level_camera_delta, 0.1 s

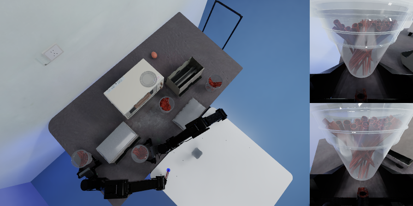R -85 1298 -4, -92 32 -22, -24 0 97, 86. L -465 1295 -52, -52 32 79, 84 1 55, 86. Camera 1314, 0 96 26, 100 0 0

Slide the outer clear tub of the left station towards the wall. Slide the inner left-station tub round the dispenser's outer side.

R490503484500494500489 L481504520501497497490
